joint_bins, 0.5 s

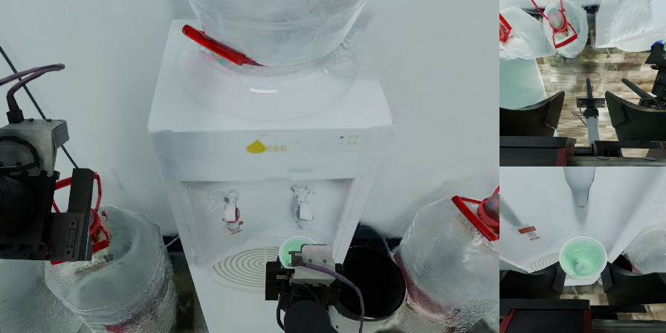R joints 42 101 26 67 42 6, 363 -56 541, 99 -1 -11, -1 -100 0, 65. L joints 10 86 109 -88 4 10, 274 271 748, 43 0 -90, -2 -100 -1, 87. Camera 51 13 1168, 65 3 -76, 2 -100 -2

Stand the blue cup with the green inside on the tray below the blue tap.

127 130 129 129 127 128 103 128 128 128 128 128 128 255
